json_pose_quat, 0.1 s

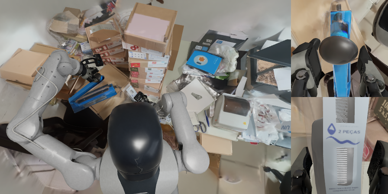R 481 11 76, 66 66 -34, 71 -71 0, 83. L 500 218 416, 14 -38 -91, -94 -35 0, 48. Camera 24 -40 1273, 35 -2 -94, -9 -100 -1
{"right": {"position": [0.481, 0.011, 0.076], "rotation": [0.220, -0.757, -0.314, -0.530], "gripper": 0.083}, "left": {"position": [0.500, 0.218, 0.416], "rotation": [0.117, 0.804, -0.558, 0.170], "gripper": 0.048}}

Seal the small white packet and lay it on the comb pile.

{"right": {"position": [0.484, 0.017, 0.072], "rotation": [0.222, -0.756, -0.314, -0.530], "gripper": 0.081}, "left": {"position": [0.499, 0.218, 0.416], "gripper": 0.030}}
